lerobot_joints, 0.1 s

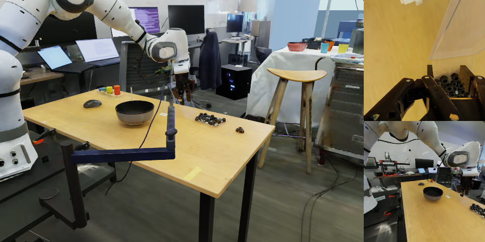R joints -2 41 -21 -92 21 139 66, 697 -240 88, 16 -4 -99, 98 -13 17, 40. Camera -316 -940 501, 75 53 -39, 58 -81 0
{"j1.pos": -1.7, "j2.pos": 41.0, "j3.pos": -20.8, "j4.pos": -91.6, "j5.pos": 21.5, "j6.pos": 139.0, "j7.pos": 66.0, "grip.pos": 48}

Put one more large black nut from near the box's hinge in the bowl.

{"j1.pos": -5.1, "j2.pos": 50.1, "j3.pos": -20.0, "j4.pos": -77.9, "j5.pos": 23.4, "j6.pos": 134.5, "j7.pos": 70.3, "grip.pos": 44}
